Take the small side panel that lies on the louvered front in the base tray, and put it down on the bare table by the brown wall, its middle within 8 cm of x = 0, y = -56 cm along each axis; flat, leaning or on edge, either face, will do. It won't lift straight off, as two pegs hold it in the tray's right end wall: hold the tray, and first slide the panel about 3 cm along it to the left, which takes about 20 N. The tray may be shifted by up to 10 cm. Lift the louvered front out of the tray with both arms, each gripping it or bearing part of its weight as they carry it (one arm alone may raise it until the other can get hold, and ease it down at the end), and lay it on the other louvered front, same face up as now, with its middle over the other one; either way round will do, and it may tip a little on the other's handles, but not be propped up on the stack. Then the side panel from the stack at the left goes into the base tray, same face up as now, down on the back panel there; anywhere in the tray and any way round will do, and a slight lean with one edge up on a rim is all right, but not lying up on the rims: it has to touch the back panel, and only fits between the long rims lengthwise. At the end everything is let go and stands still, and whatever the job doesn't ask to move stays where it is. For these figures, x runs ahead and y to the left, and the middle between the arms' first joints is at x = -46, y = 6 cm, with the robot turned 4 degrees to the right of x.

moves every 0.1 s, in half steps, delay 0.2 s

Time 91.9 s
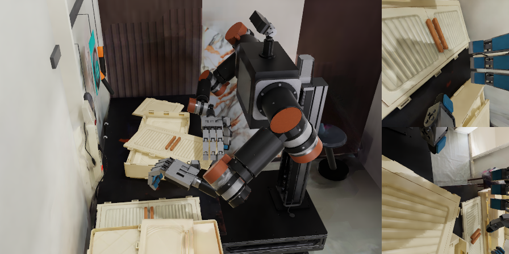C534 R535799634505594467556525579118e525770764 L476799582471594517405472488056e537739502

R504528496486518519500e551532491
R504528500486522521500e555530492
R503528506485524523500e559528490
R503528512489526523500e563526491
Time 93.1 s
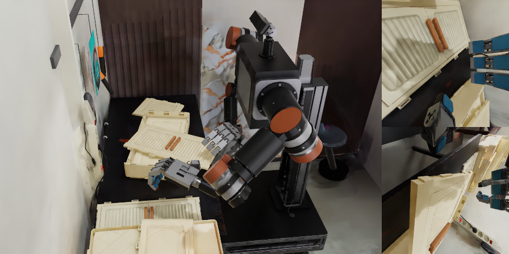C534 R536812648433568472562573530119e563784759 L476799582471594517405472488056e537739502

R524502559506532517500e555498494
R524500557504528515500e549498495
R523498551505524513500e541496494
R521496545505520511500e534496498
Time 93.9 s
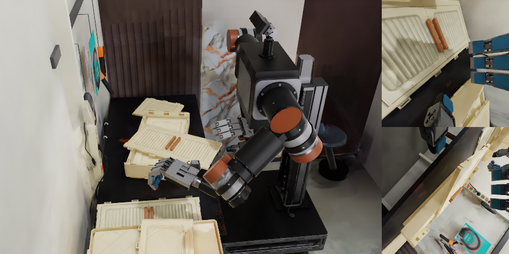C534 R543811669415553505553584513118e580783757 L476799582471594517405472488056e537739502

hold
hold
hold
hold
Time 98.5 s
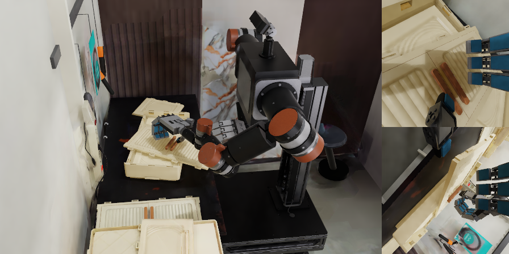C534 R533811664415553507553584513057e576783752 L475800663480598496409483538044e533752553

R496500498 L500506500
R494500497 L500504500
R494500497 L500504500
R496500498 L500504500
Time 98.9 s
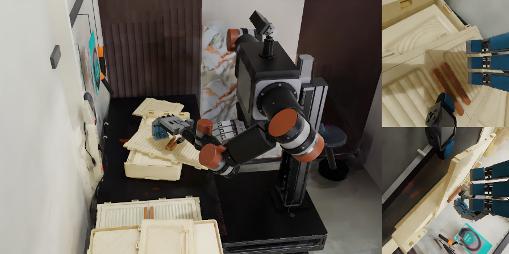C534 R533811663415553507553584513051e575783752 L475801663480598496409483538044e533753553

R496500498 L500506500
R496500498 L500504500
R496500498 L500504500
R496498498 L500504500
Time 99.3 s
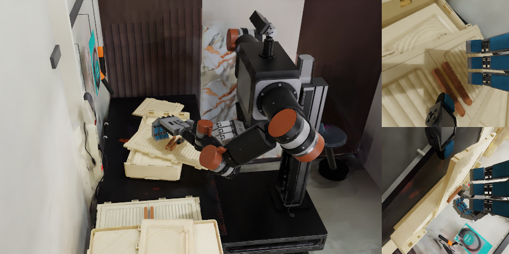C534 R532811663415553507553584513051e575783751 L475802663480598496409483538044e534754553

R496498498 L500506500
R494500497 L500506500e512514501
R494500497 L500506500
R496500498 L502506500
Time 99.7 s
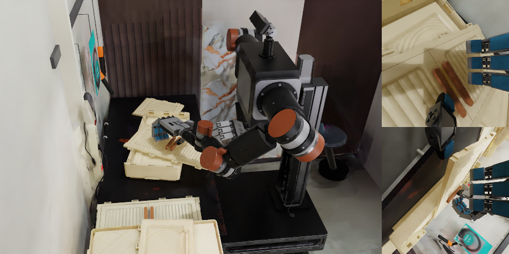C534 R531811662415553507553584513051e575783751 L475803663480598496409483538044e535755554

R496500498 L500504500
R496500498e486500497 L500504500
R496500498e486500497 L500506500
R498500496 L500506500
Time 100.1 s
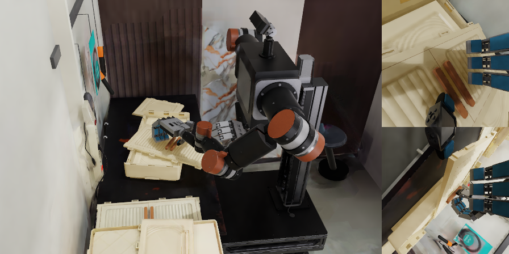C534 R530811662415553507553584513051e574783751 L475804663480598496409483538044e537757554

R496500498 L500504500
hold
L500504500
L500504500
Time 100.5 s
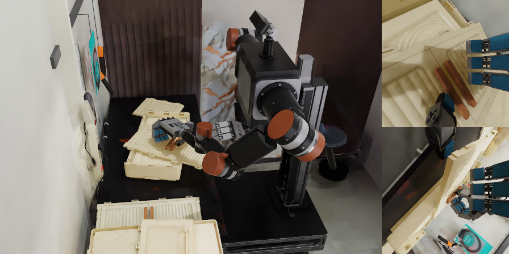C534 R530811662415553507553584513051e572783750 L475805663480598496409483538044e538758555

L500504500
hold
L500504500
hold
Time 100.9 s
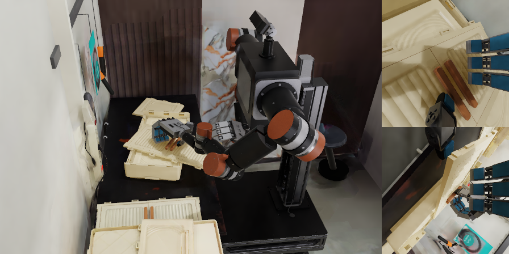C534 R530811662415553507553584513051e572783750 L475806663480598496409483538044e539759555

L500504500
hold
L500504500
L500504500
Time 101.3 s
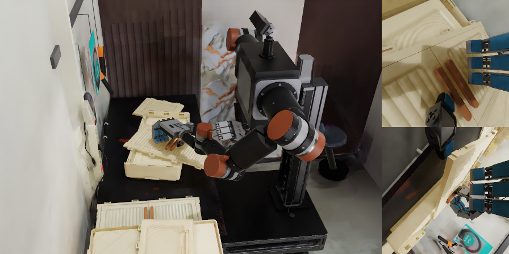C534 R530811662415553507553584513051e572783750 L475806663480598496409483538044e540760556

L500504498
L500500500
hold
hold
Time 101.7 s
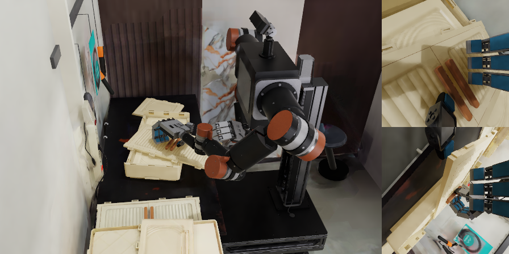C534 R530811662415553507553584513051e572783750 L475807663480598497409483538044e540760556

hold
hold
R500500500500500500460 L500502500500500500475
R500500500500500500460 L500502500500500500475
R500500500500500500492
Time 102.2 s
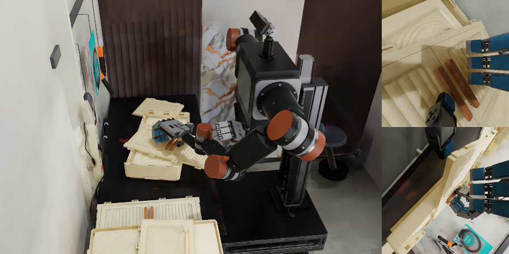C534 R530811662415553507553584513011e572783750 L475807663480598496409483538024e540760556

R500500500500500500489
hold
hold
hold
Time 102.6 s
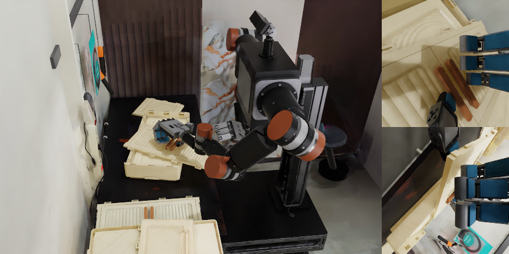C534 R530811662415553507553584513000e572783750 L475807663480598496409483538022e540760556

hold
hold
R500496500 L500498498
R500492500 L500494498
R500482500 L500482500
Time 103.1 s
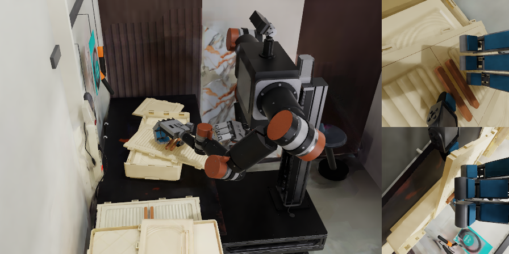C534 R530811661415553507553584513000e572783751 L475807663480598496409483538021e539759555

R500474502 L500474500
R500466502502500498500 L498464500502500500500
R498458502 L498456500
R497454492500494498500 L498454482502496500500
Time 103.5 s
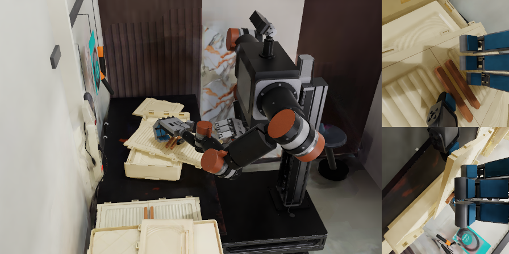C534 R530805661415553507553584514000e570784755 L475802663481598497409483538021e534754552

R496456481502490500500 L496454461502492500500
R496476483500492500500 L496474463502492500500
R495494487500494500500 L495494469500492500500
R497500488500492500500 L497500472500492500500
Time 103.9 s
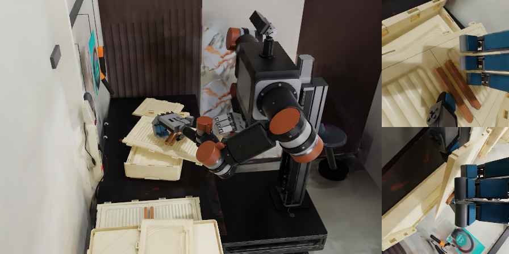C534 R529797659415553503553583517000e566784760 L474793657481598498407483533021e529748546

R498500486500492500500 L499498474500494500500
R498500486500494500500 L499500474500494500500
R497498490500496500500 L498500480e508514483
R497500490500494500500 L498500478500494500500e508514483
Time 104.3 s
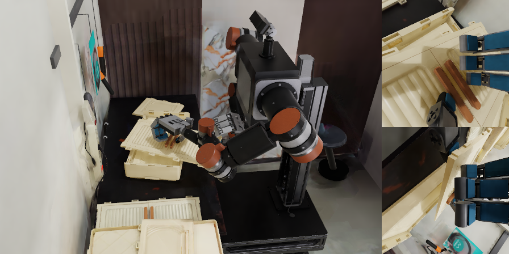C534 R529797656415553499552583520000e564784760 L474794652482598496406483528021e529748542

R497500488500492500500 L499500474502492500500
R496500485500494500500 L497500474500494500500
R496500485500494500500 L497500472500494500500
R496500485500492502500 L497498474500492500500
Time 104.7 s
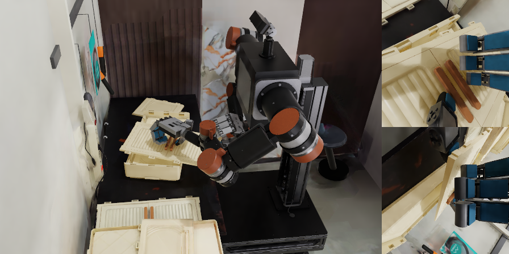C534 R528797653416554495551583522000e561784760 L474794647482598496404483524021e530750538

R497500490500494502500 L498500480500494500500
R497500490502496500500 L498500478502496500500
R495500487502494500500 L499500474502494500500
R496498485500492500500 L497500472500492500500
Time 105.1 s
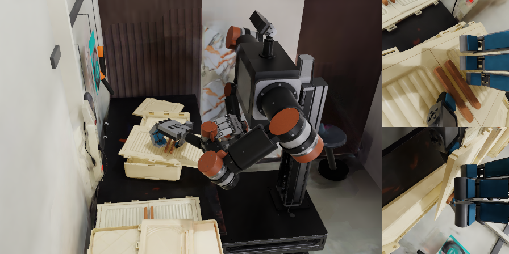C534 R527797650416553491550583525000e558783759 L473794641482598495403483519021e531750534

R496498485500492500500 L497500474500492500500
R495500487500494500500 L499500474502494500500
R495500489500496500500 L498498478502496500500
R495498487504494500500 L496500477502494500500
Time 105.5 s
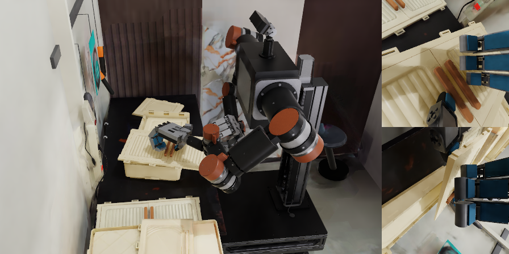C534 R526797647416553487549583528000e555783759 L473794635482598495402483514021e532751530

R496498485504492500500 L497500475504492500500
R493498487504494500500 L499500472504492500500
R493498487504494500500 L499500472504494500500
R494498485504494498500 L497500472506494501500
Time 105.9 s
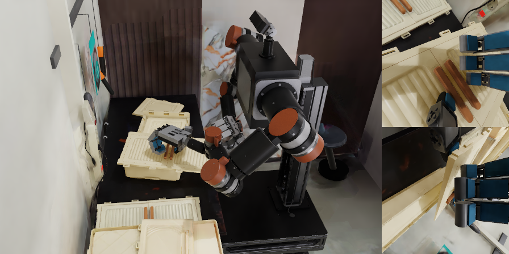C534 R526797645417554485547582532000e552782758 L473794630483598496402483509021e534753527

R495498487504494500500 L497502475504494500500
R495498489504494500500 L498502478504494500500
R493498487506494501500 L499500474506494499500
R494496485506494499500 L497502472506494499500e506500481
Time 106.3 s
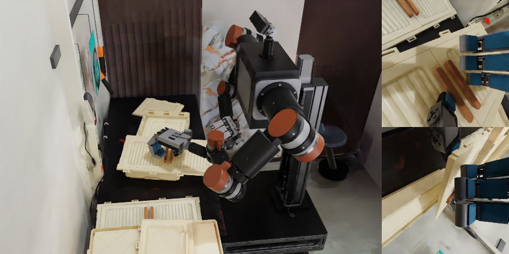C534 R524797641418554482546581537000e548781758 L472794624483598498402483504021e537755522

R492496485506494499500 L497500472506492501500
R492496485504492500500 L497500472504492502500
R493496487504494500500 L497502475504494500500
R493498487506494501500 L498502478504494498500
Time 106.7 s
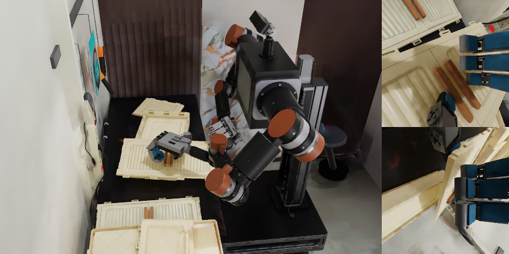C534 R523796638419556480544579543000e544780758 L472794618483598502402483497021e539756518

R493498487504494500500 L497500474506494501500
R494496485504494500500 L497500472506494501500
R494496485506494501500 L499504472504494500500e502492484
R492496485506492501500 L497502472506494501500e500490484
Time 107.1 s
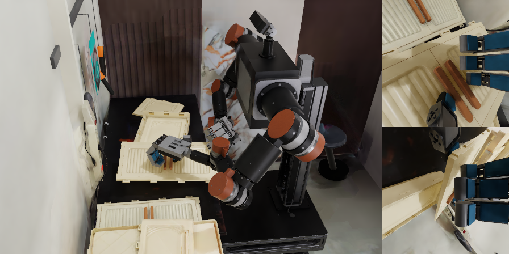C534 R521796635420556479542577548000e539778757 L471795613483598505402484492021e541757515

R491498487504494500500 L497500475504494500500
R494498485504494500500 L499502476504494500500
R494500483506494501500 L499504474506494501500
R492500485506494501500 L497504474504492500500
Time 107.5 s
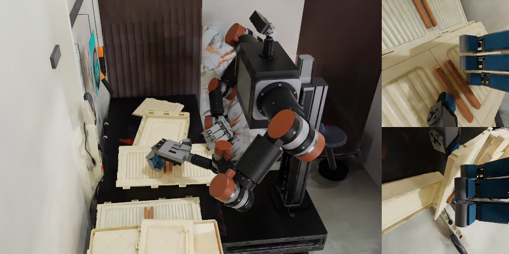C534 R520795632421557477539576552000e536776756 L471795608483598508402484488021e542756512

R492500485504494500500 L497504474504492502500e501494490
R492500483504494500500 L499504472506494503500e499490488
R494500485504494500500 L499502476504496500500
R493500487504494502500 L498504478504494500500
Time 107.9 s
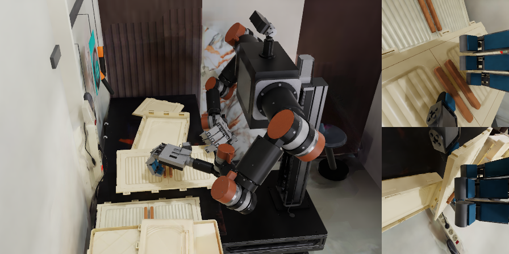C534 R519795629422558476537574557000e531773754 L471796602482598511403484482021e544757510

R492502485504494502500 L497504474504494502500
R492502483504494500500 L499506474504494502500
R492500485504494500500 L499506476504494500500
R493500487504494502500 L498504478504494500500e495490493
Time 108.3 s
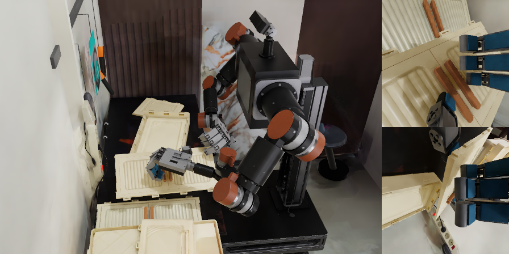C534 R517796626423558474534572561000e528770751 L470797597480597513404484478021e546757507

R493502487504494502500 L498502480504494500500e490488495
R495502489 L498500486
R495500491504496500500 L498502486502498502500
R495500491 L498502486502496502500
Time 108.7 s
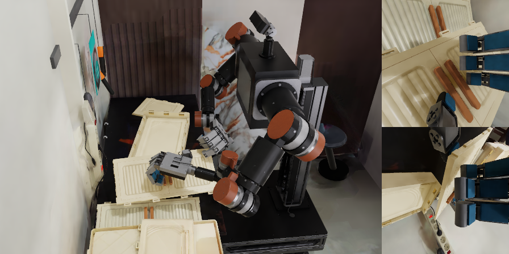C534 R515796623424558472531570564000e524767749 L470798592480597515405485473021e546756505

R495500491502496500500 L500504486
R497500492 L499502488502496500500e492490497
R497500494502498502500 L499500490e490490499
R499500494 L499498492502498502500
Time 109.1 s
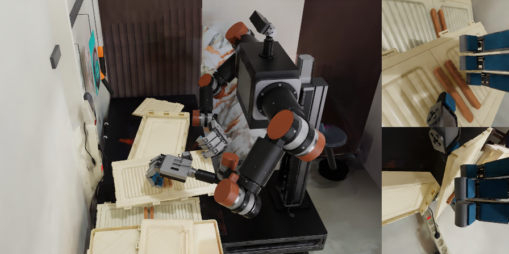C534 R514796621424559471529569566000e522765747 L470799589479597516406485470021e547756504

R497500494502498500500 L499500490
R496500496 L499502492
R498500496502498500500 L499502494502498500500
R498502496 L499502494e490490501
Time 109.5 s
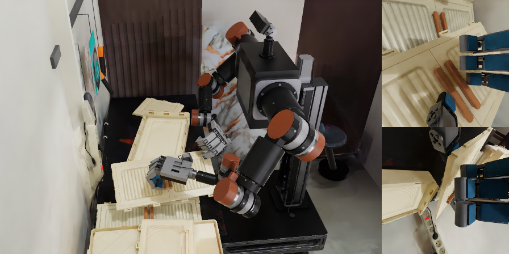C534 R514796620424559471528568567000e521764746 L470799587478596516406484469021e546754504

R498500496 L499500494e486488500
R498500496500498500500 L498498496
L498500496502498500500
R498500498 L498500496
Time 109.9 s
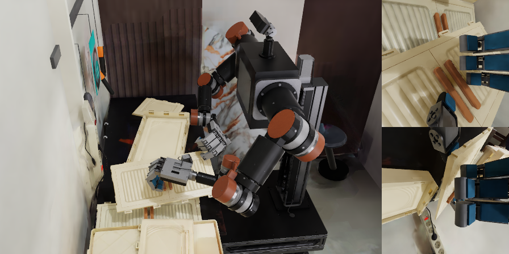C534 R513796619425559471527568568000e521763745 L470800586478596517407485468021e545753504

R498500496502498500500 L500500496
L500500496e490492503
R498500498 L498500496502498502500e488490503
R498500498 L498498496
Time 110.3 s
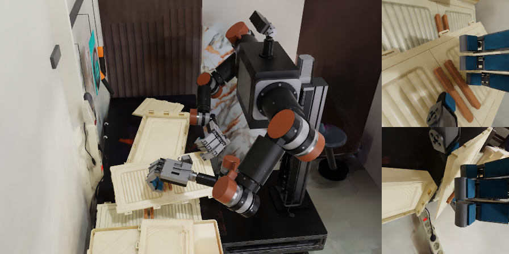C534 R513796618425559470526567569000e520762744 L470800585478596518407485467021e545753503

R500500496502498500500 L500498496
R500500496 L498498496
R498500498 L498500496500498500500
hold
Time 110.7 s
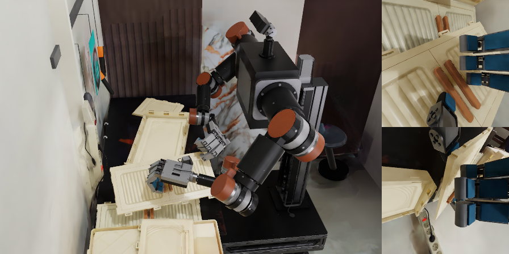C534 R513796618425559470525567570000e519761743 L470800584477596518407485466021e544752504

hold
Le492494501
Le492494501
hold
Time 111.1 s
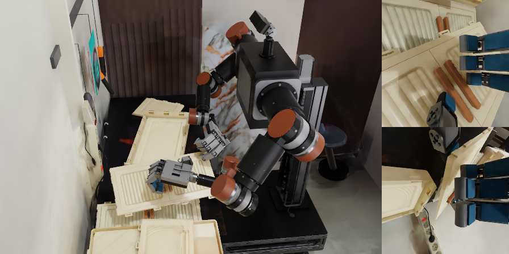C534 R513796618425559470525567570000e519761743 L470800583478596518408485465021e544752504

hold
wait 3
R500500498500498500540
R500500498500498500540
R500500500500500502540
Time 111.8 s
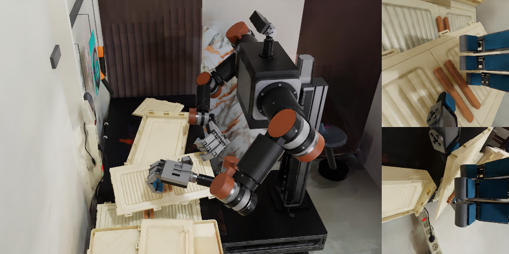C534 R513797617426560470525567570016e519761743 L470800583477596518408485465021e543751504

R500500500500500500533
R500500500500500500522
R500500500500500500507
hold
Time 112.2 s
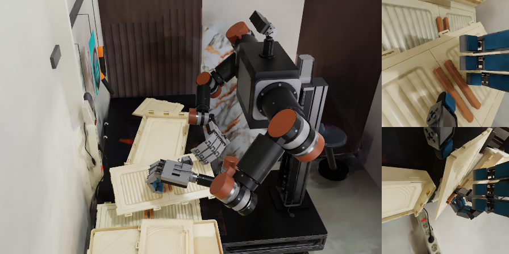C534 R513796617425559470525567570065e519761743 L470800583477596518408485465021e543751504

hold
hold
R503498510
R508496523
R507496527
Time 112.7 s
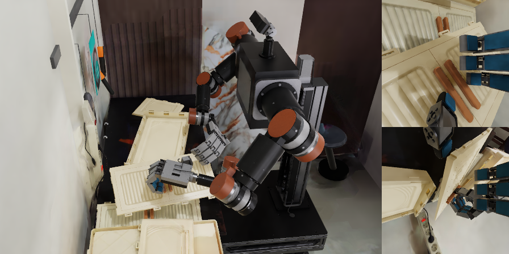C534 R513796618425559470525567570068e519761744 L470800583477596518408485465021e543751504

R506496523 L495504489498502500500
R506496519 L492508479496502498500
R506498517 L491510473494502497500
R504498517 L491510475494502499500e489478491
